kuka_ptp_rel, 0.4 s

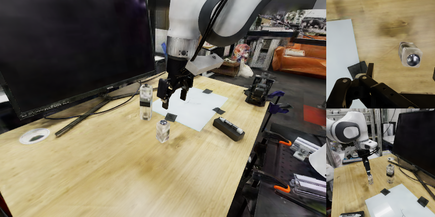R joints 8 8 12 -129 -3 139 30, 512 179 144, 2 0 -100, 17 99 1, 88. Camera 281 606 416, 46 -72 -52, -82 -57 5

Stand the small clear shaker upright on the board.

PTP_REL {A1 0.54, A2 1.94, A3 -0.05, A4 2.17, A5 -0.43, A6 -0.38, A7 0.58}
GRIP(87.6)
